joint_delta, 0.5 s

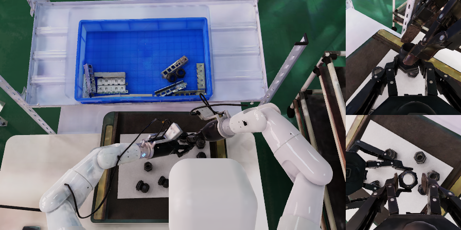R joints 102 -64 -83 58 -82 -62 86, 520 -56 236, 19 43 -88, 57 -78 -26, 42. L joints -75 59 70 -66 74 35 -43, 509 -48 207, 36 -73 -58, -83 -54 15, 40. Camera 69 30 1441, 41 0 -91, 0 -100 0

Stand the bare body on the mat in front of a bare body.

R500499502499502499499458 L500500500500501499500460
